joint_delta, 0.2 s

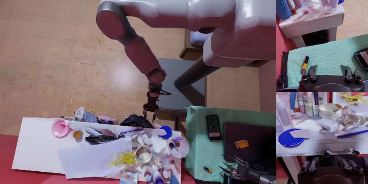R joints 18 2 -112 122 76 25 38, 397 -364 16, 82 -1 -57, -1 -100 0, 43. L joints -14 -64 58 -49 -27 -1 72, 582 59 62, -13 -59 -80, -97 24 -2, 65. Camera 359 -438 879, -16 -1 -99, -9 100 0

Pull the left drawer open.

R498546502468526517500501 L527554480409478580416501
